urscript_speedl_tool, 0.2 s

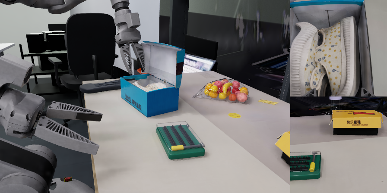R -102 233 421, 92 38 12, 13 1 -99, 119. L -34 222 908, 24 91 -35, -88 4 -48, 47. Camera 358, 0 35 94, 100 0 0

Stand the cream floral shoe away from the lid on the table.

speedl(in_tool([0.000, 0.000, 0.000, 0.00, 0.00, 0.00]), a=5) # right
rq_move(2) # right
speedl(in_tool([-0.031, 0.005, 0.124, -0.17, 0.01, -0.09]), a=5) # left
rq_move(154) # left
